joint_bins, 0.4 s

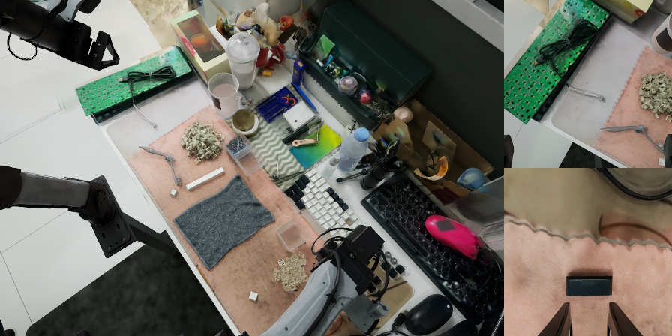R joints 6 114 81 -58 20 83, 367 -248 51, 3 -34 -94, -97 -23 6, 25. L joints 46 76 98 -85 5 12, 200 417 308, 38 26 -89, 55 -84 -1, 98. Camera 225 -132 785, 20 31 -93, 84 -55 0

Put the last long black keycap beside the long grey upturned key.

128 128 128 128 128 128 67 128 128 128 128 128 128 255
